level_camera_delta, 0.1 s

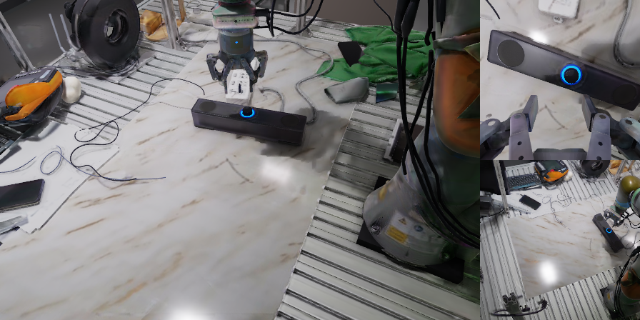R -29 506 693, -1 100 1, 100 1 4, 58. Camera 654, -4 74 67, 100 5 0

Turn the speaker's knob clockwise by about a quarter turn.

R520535510499517499494
